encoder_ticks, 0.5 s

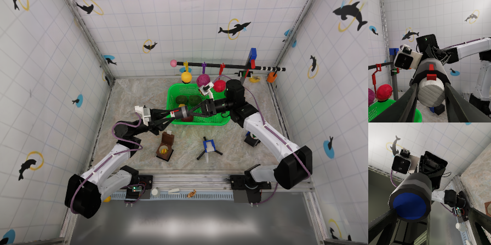R joints 29 76 64 -2 -73 49, 211 -6 352, -19 98 -8, 49 2 -87, 80. L joints -24 54 28 55 52 -22, 189 76 367, 18 -94 30, -98 -20 -4, 29. Camera -177 1 945, 50 4 -87, 1 -100 -4
2374,2909,2775,2027,1222,2601,80,1773,2665,2368,2678,2639,1802,29

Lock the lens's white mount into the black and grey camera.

2418,2910,2772,2069,1271,2630,80,1764,2674,2367,2641,2646,1803,18
